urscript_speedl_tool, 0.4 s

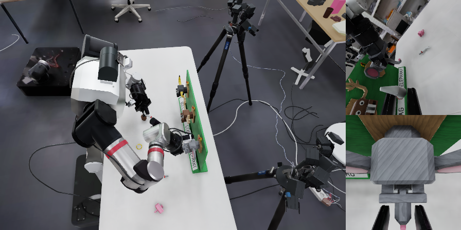R 37 1101 539, 49 87 8, 14 1 -99, 33. L -164 1072 758, 38 21 -90, -60 80 -7, 13. Camera 1285, 0 82 57, 100 0 0

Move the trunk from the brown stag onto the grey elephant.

speedl(in_tool([-0.001, 0.000, -0.050, -0.01, 0.00, 0.00]), a=5) # right
rq_move(155) # right
speedl(in_tool([0.000, 0.000, 0.000, 0.00, 0.00, 0.00]), a=5) # left
rq_move(255) # left
